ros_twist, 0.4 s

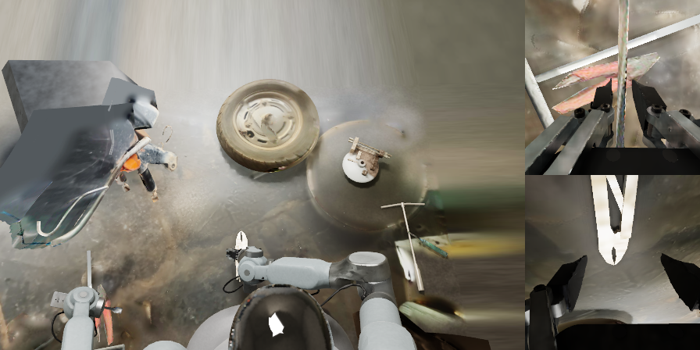R 379 91 78, 39 16 -91, -1 98 17, 74. L 190 615 113, 6 27 -96, 98 -20 0, 19. Camera 70 24 1612, 37 -1 -93, -3 -100 0

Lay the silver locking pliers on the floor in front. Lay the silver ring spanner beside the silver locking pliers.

right_twist: {linear: {x: 0.002, y: -0.021, z: 0.050}, angular: {x: 0.00, y: -0.01, z: 0.00}}
right_gripper: {position: 0.074}
left_twist: {linear: {x: 0.000, y: 0.000, z: 0.000}, angular: {x: 0.00, y: 0.00, z: 0.00}}
left_gripper: {position: 0.000}
